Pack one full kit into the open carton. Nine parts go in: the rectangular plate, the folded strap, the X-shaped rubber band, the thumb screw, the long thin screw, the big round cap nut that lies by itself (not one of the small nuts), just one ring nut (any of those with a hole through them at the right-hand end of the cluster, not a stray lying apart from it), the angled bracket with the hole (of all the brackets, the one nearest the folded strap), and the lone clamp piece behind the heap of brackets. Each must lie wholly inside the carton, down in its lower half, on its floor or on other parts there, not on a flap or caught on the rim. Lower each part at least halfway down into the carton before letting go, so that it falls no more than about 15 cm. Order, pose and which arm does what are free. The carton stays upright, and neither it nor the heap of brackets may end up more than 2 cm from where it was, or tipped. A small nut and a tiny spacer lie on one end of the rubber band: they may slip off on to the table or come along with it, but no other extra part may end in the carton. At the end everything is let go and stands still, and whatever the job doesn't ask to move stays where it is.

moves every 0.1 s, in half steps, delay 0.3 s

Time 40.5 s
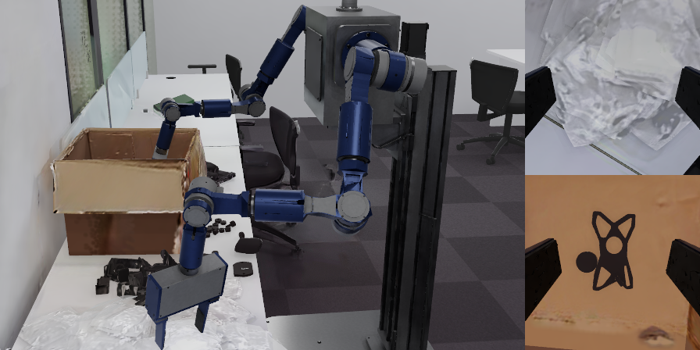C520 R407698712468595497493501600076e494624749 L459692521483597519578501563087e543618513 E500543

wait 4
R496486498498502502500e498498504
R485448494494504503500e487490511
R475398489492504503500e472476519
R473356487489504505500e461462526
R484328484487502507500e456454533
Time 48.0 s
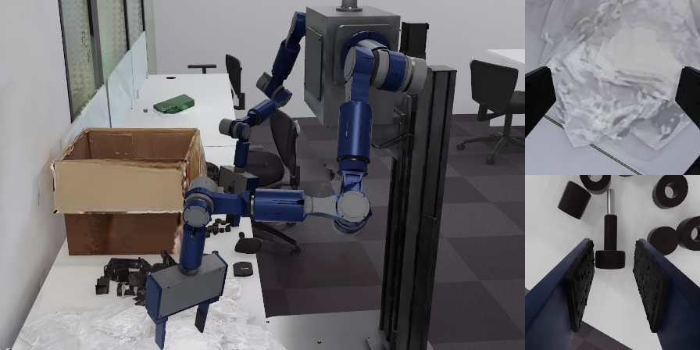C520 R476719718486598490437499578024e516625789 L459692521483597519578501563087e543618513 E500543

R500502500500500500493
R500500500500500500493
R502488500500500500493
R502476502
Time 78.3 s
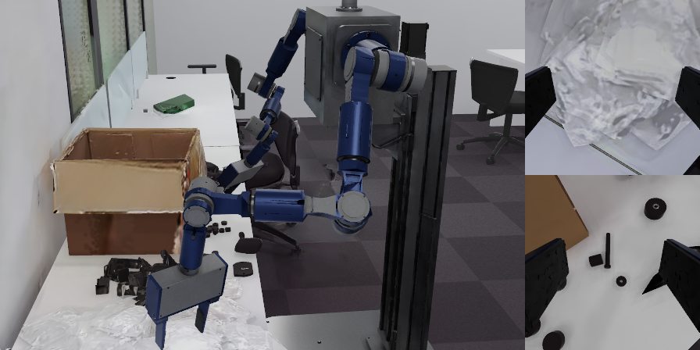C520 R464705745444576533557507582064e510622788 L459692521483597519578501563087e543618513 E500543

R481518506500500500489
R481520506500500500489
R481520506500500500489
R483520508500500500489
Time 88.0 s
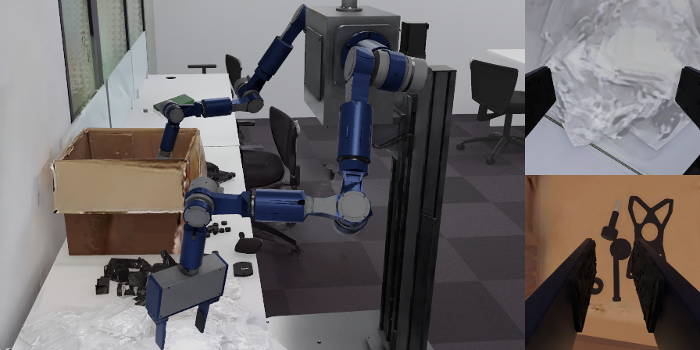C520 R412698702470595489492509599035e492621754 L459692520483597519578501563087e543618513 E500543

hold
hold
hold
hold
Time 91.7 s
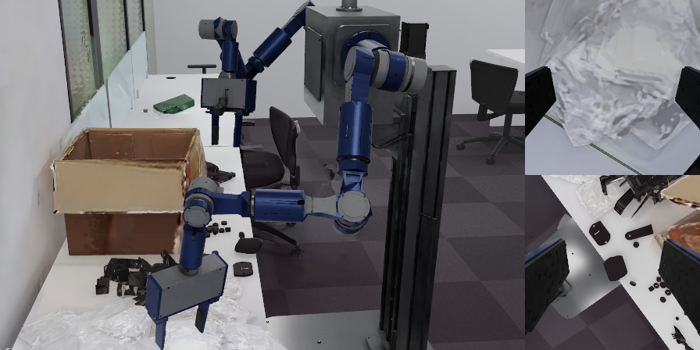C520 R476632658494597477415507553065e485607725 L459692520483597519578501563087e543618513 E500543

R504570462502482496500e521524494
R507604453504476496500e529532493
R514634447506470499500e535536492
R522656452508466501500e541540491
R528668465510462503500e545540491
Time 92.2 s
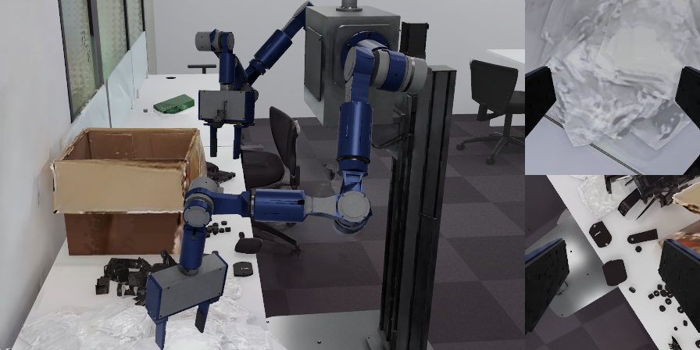C520 R476642653497597478411507545065e488610725 L459692520483597519578501563087e543618513 E500543

R537670478509460505500e545538493
R541658491509460505500e543534493
R540636499507462505500e539526492
R534602504506470505500e529520495
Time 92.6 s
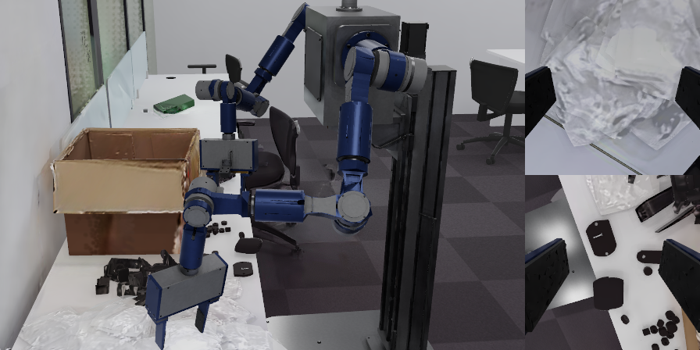C520 R480675645501599484402504520065e496618723 L459692520483597519578501563087e543618513 E500543

R522560504504482502500e517512496
R510524503502494502500e506504497
R502504500
hold
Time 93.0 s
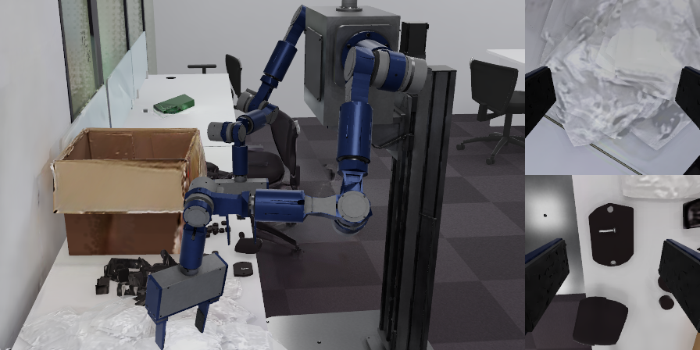C520 R488701645501599489400500495065e503623722 L459692520483597519578501563087e543618513 E500543

hold
hold
R498512498500500500506
R496524496500500500506
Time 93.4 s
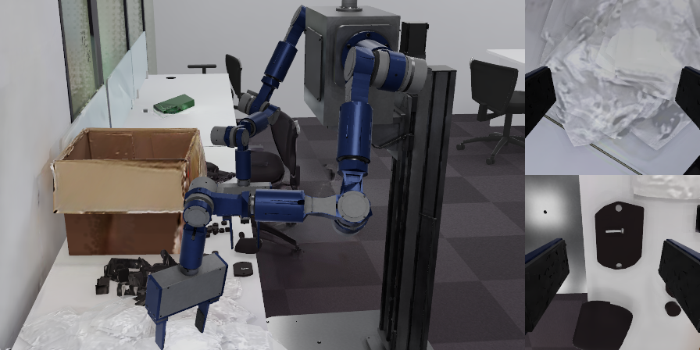C520 R489702645501599490400500493065e504624722 L459692520483597519578501563087e543618513 E500543

R496528496500498500500
R496522496
R496522496
R496526496
R496528496502498498500
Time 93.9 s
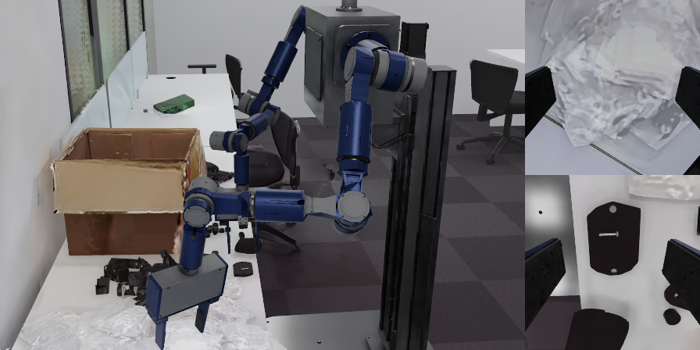C520 R487706644500599489400499493070e504624721 L459692520483597519578501563087e543618513 E500543

R498522496
R498520496
R498526496
R500526496
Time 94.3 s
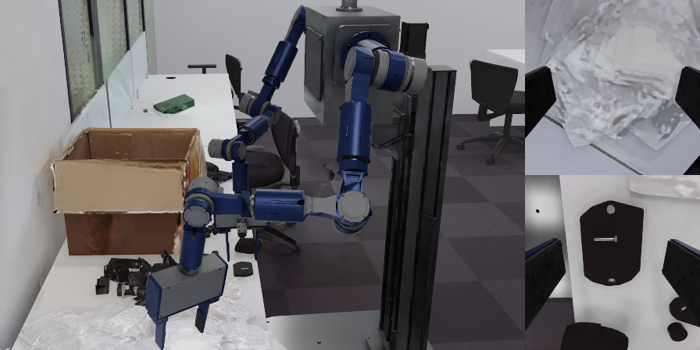C520 R487712644501600491400500492070e505623719 L459692520483597519578501563087e543618513 E500543

R500522496
R500518498
R500514498
R500508498500500500492
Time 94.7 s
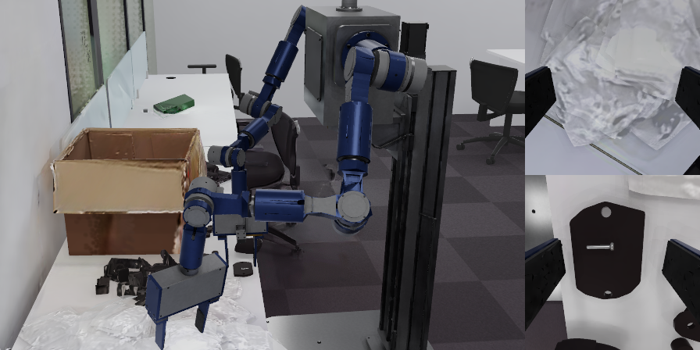C520 R486717643501600490400500492070e506622716 L459692520483597519578501563087e543618513 E500543

R500502500500500500492
R500500500500500500484
R500500500500500500484
R500500500500500500484
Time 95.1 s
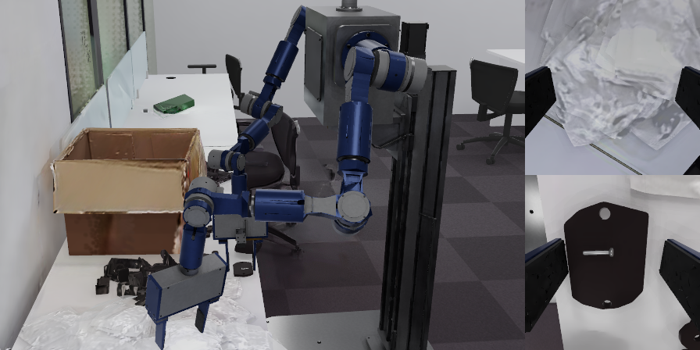C520 R486719642501600490400500492065e506622715 L459692520483597519578501563087e543618513 E500543

R500500500500500500484
R500500500500500500492
R500500500500500500492
R500490502500500500492
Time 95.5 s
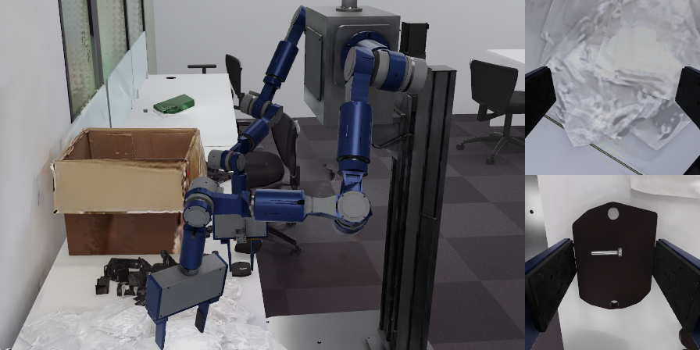C520 R486719642501600490400500492054e506622715 L459692520483597519578501563087e543618513 E500543

R500476502
R500478502
R500478504
R500474504
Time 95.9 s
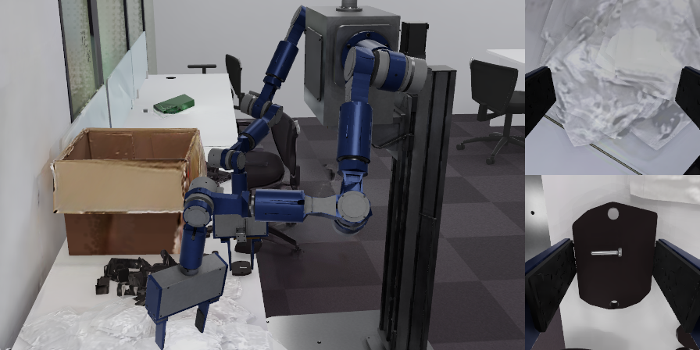C520 R487717642501599490400500491054e506622715 L459692520483597519578501563087e543618513 E500543

R500474504
R500472504
R500482502
R500496500
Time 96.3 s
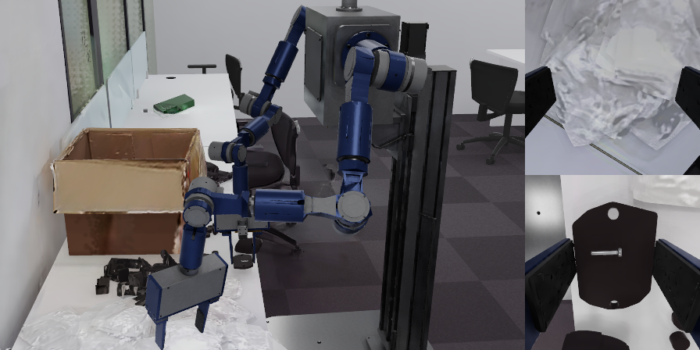C520 R487712642502599490400501491054e506623717 L459692520483597519578501563087e543618513 E500543

hold
hold
hold
hold
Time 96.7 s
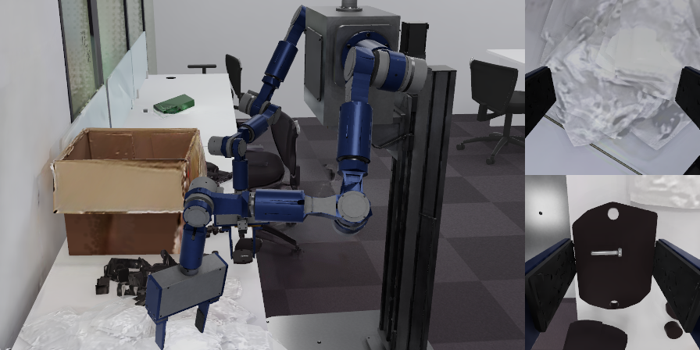C520 R487709642501599490400500491054e505623719 L459692520483597519578501563087e543618513 E500543

R494488497498504500490e496500504
R483456494496514500490e487494507
R469416492494524497490e475486507
R461378492493532495490e463476508
R458348499493538495490e454468511
R461330510492540497490e450462512
R469322525492538499490e448458514
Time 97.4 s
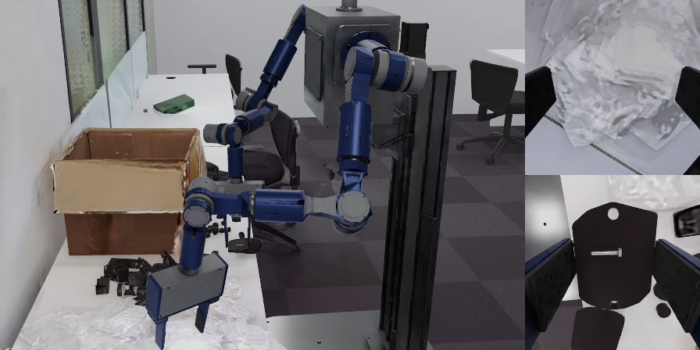C520 R483696641502599487400502505054e501621720 L459692520483597519578501563087e543618513 E500543

R479324542494536501490e450454516
R488340555496532504490e454454517
R495362560495526506490e460456516
R497390560497522508490e466462512
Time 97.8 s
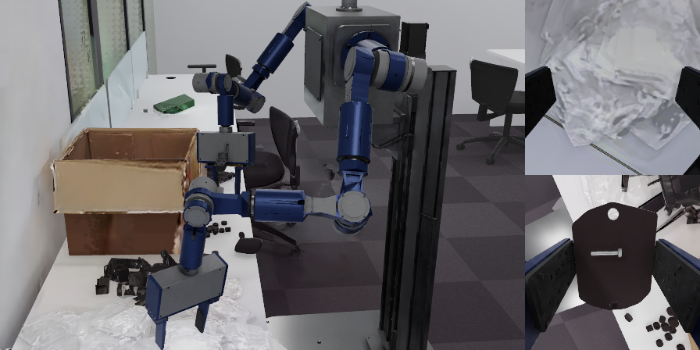C520 R477660645499598481406506534054e491613723 L459692520483597519578501563087e543618513 E500543

R498420550499518508490e475470509
R501454530501510506490e485480504
R501484512e494492501
hold
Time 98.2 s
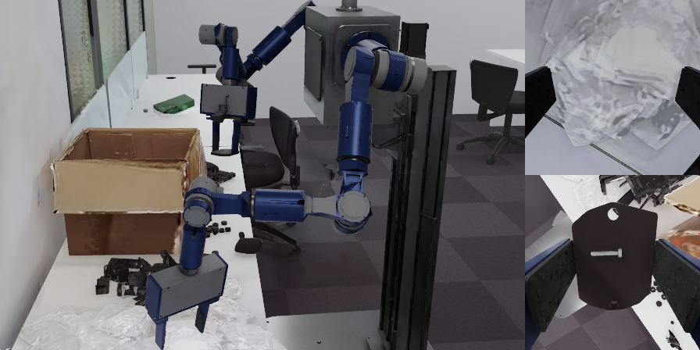C520 R476634656492598480414503551054e483605725 L459692520483597519578501563087e543618513 E500543

hold
hold
hold
R458502511498514500490e494500517
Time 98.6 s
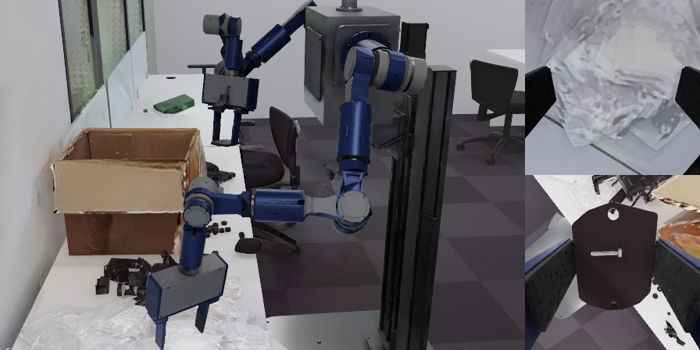C520 R476630659489597480416501554054e481602727 L459692520483597519578501563087e543618513 E500543

R357506556494546503490e481500558
R248506628491580509490e470496603
R202498708494596517490e469486627
R326496643499556512490e483488579
R367488644499546512490e490488567
R382484640499544512490e493488560
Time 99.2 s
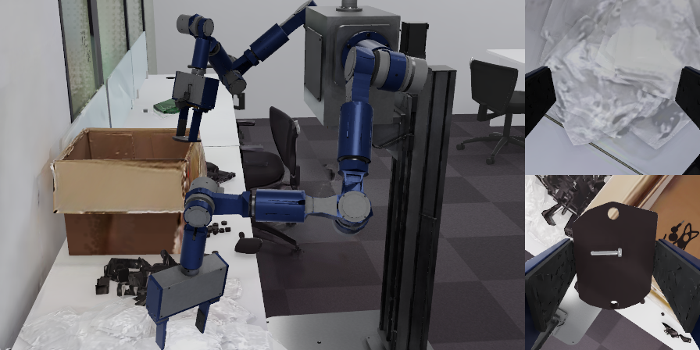C520 R439630677477596483444502583054e478602739 L459692520483597519578501563087e543618513 E500543

R436492587501526506490e496492534
R490500515
hold
hold
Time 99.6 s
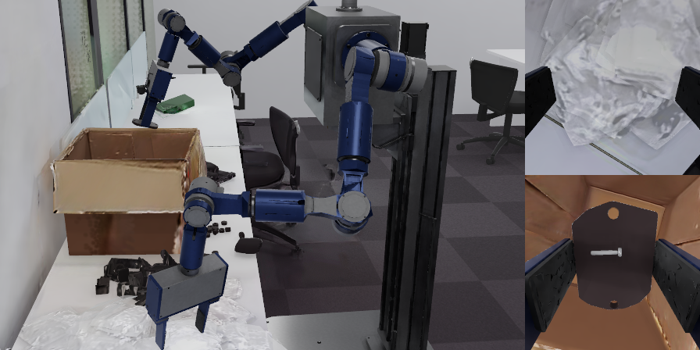C520 R411628707465593493476498597054e475599754 L459692520483597519578501563087e543618513 E500543

hold
R492512497498502500490e502506498
R477546493496506500490e511522491
R463592492492510497490e522544484
R458638493492512497490e535560478
R464672502494514495490e545568475
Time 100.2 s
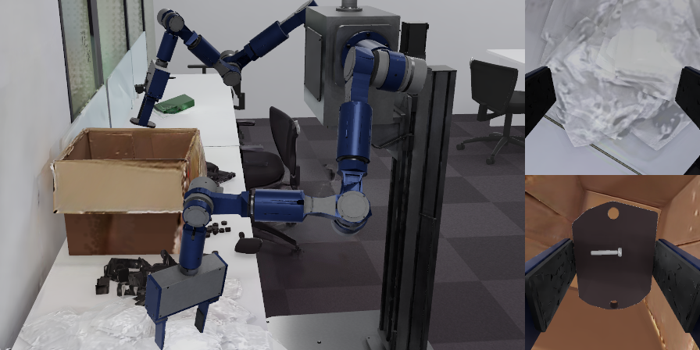C520 R408630708464593492478499598054e476600755 L458692521483597519578501562087e543618513 E500543

R483692510499514494490e551570472
R502694516503512494490e555566472
R520678518504508496490e553556478
R528644515504506496490e544544485
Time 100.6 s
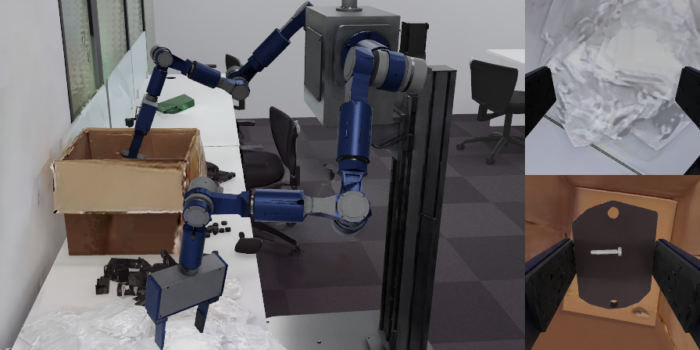C520 R400660707465593492487504599054e483612750 L458692521483597519578501562087e543618513 E500543

R523590509e527526489
R512534503e513510495
R502506500
hold
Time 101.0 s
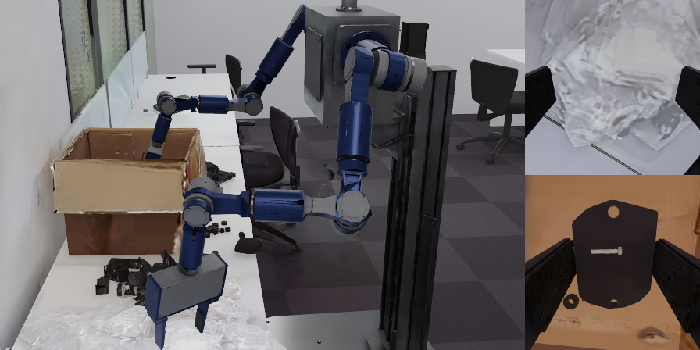C520 R404694711468595496493502600054e493622746 L458692521483597519578501562087e543618513 E500543

hold
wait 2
R500500500500500500532
R500500500500500500532
R500500500500500500515
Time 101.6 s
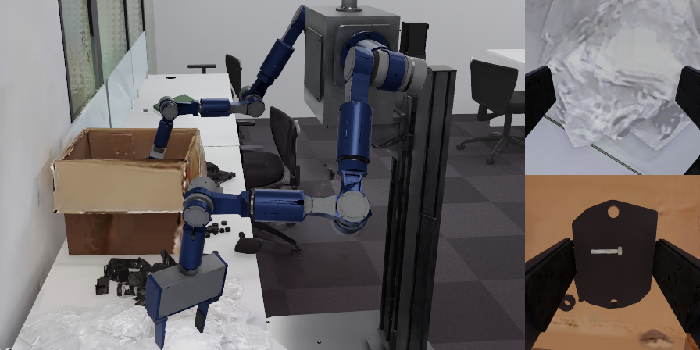C520 R405696711468595496493502600054e494624746 L458692521483597519578501562087e543618513 E500543

hold
hold
hold
hold
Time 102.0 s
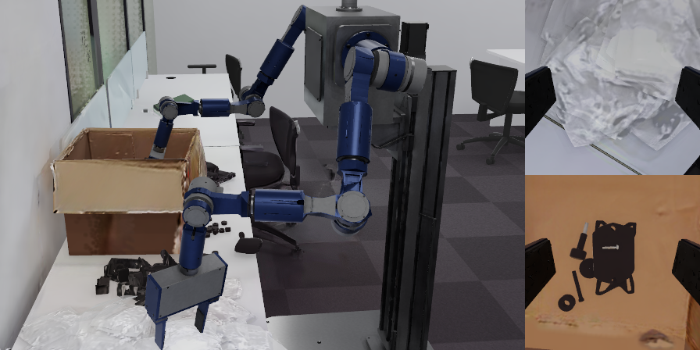C520 R405696711468595496493502600085e494624746 L458692521483597519578501562087e543618513 E500543

hold
hold
hold
R490476499498500502500e491494505
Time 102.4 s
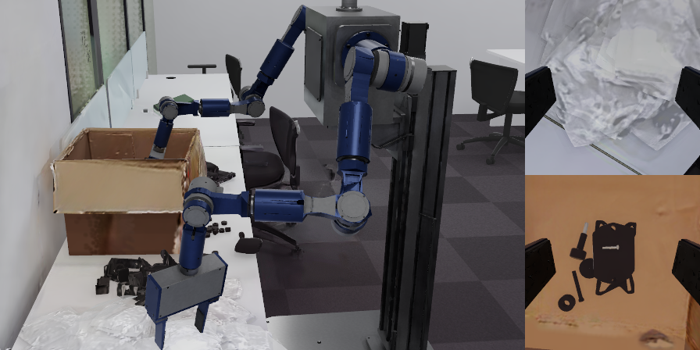C520 R405696711468595496493502600085e494623746 L458692521483597519578501562087e543618513 E500543

R472414495495502506500e475478521
R461342488491500511500e455456541
R472292483490494513500e445438558
R506278487495490511500e442424568
R545296497501486510500e450418571
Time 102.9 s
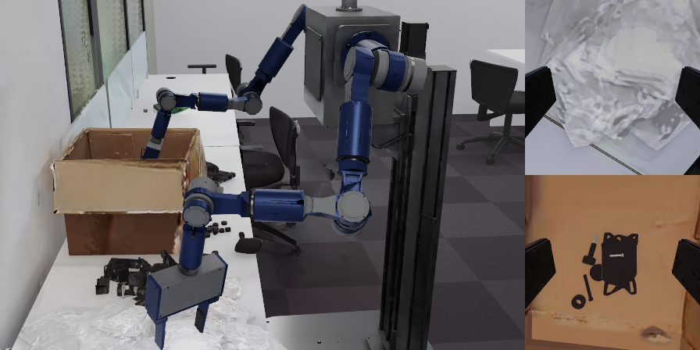C520 R401684709465594493493505600085e490620749 L459692521483597519578501562087e543618513 E500543

R569338512507484507500e462422566
R570386522512486503500e474434551
R548438521510492501500e484456530
R519478510e495482511
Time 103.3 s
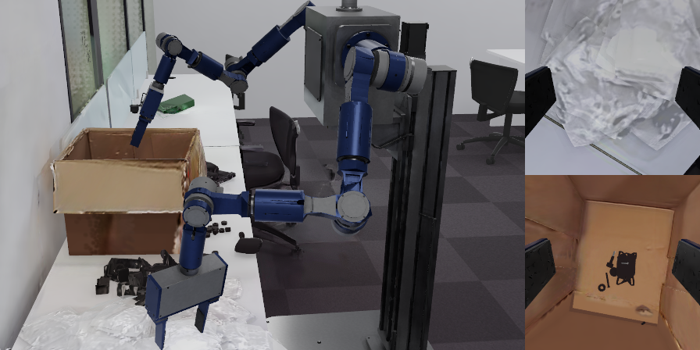C520 R405640706459590487484507599085e480605761 L459692520483597519578501563087e543618513 E500543

R502496502
hold
hold
hold
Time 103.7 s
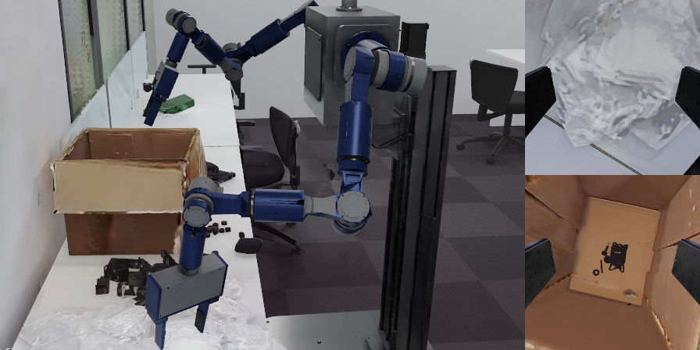C520 R413628709458590490479501598085e477597767 L459692520483597519578501563087e543618513 E500543

R527506477500492498500e499504492
R594516420503472492500e501514472
R675526375506450487500e502524448
R732528367508434483500e505530434
R745524399510430485500e510528433
R712516443509438491500e510524443
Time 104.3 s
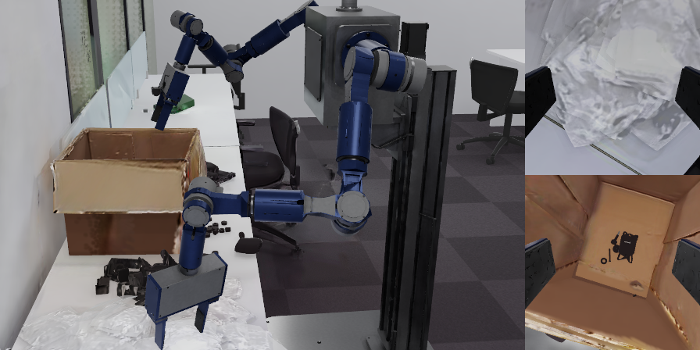C520 R427630699463592486466500594085e477599764 L458692521483597519578501562087e543618513 E500543

R635510477507458495500e508514463
R551504494504484498500e502504484
R508500499
hold
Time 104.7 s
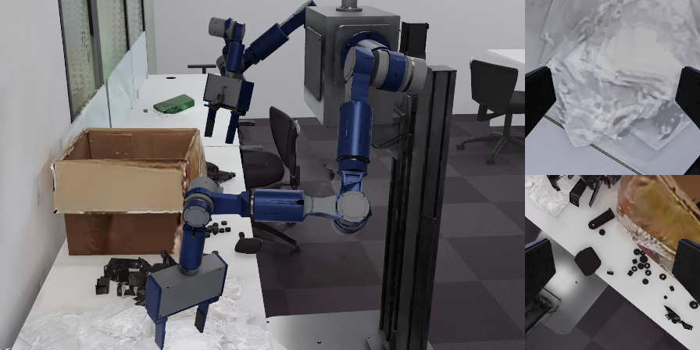C520 R472635682480596480428500570085e478604752 L459692521483597519578501562087e543618513 E500543

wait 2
R501514494500498498500e504508502
R504548482501490494500e515522510
R507592471501482492500e528540519
R514636469503474492500e541554525
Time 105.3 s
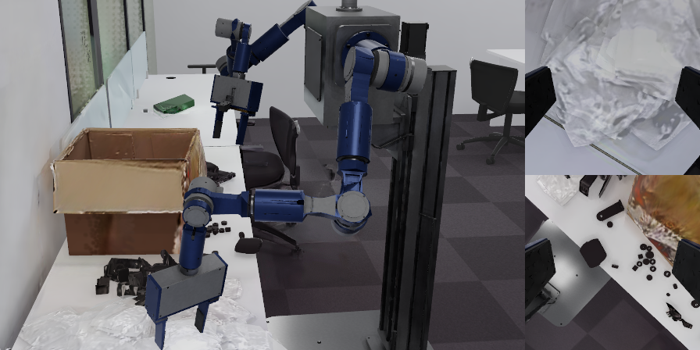C520 R476636681481596480426499567085e480606751 L458692521483597519578501562087e543618513 E500543

R525668477505468494500e553560530
R537686490506466497500e559560531
R548688505508462499500e559554531
R555670516508462499500e555546526
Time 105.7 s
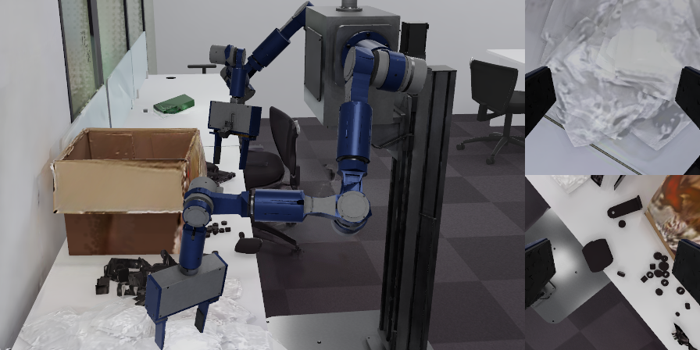C520 R478657675489597479416502554085e486613754 L459692521483597519578501562087e543618513 E500543

R552632522506470501500e546534521
R536580516504482500500e529520513
R515530506502492500500e510508503
R502506500
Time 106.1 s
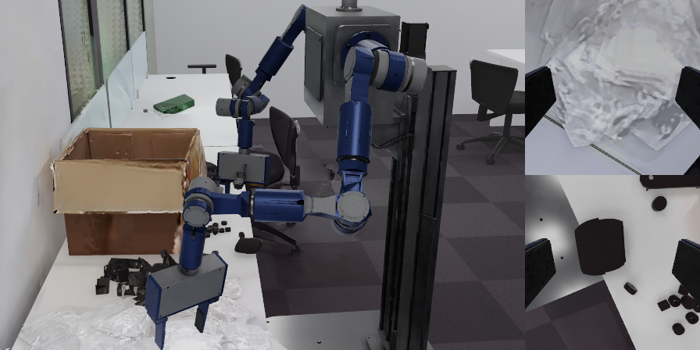C520 R487694676495598482404501530085e496624760 L459692521483597519578501562087e543618513 E500543

hold
hold
hold
R498512498
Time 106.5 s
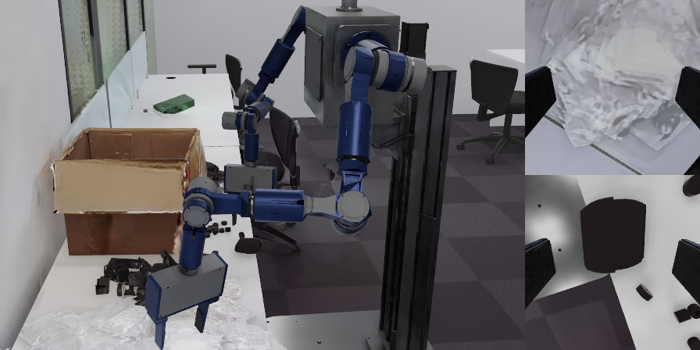C520 R491701678496599483403500524085e500626762 L458692521483597519578501562087e543618513 E500543

R498524496
R500526498
R502526498
R500526496500498500500
R500528496
R500522498
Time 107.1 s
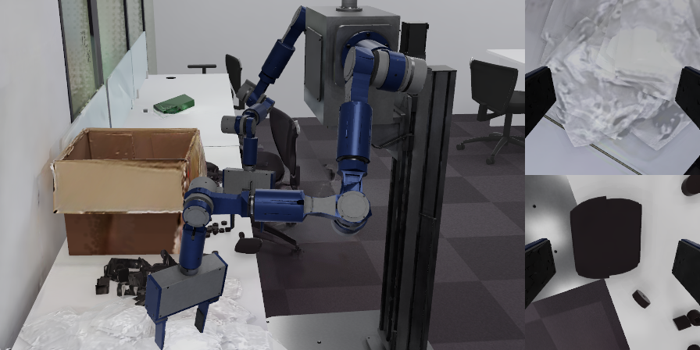C520 R490705678495598483403499524085e501627762 L458692521483597519578501562087e543618513 E500543

R500522496
R500524496
R500524496
R500524496
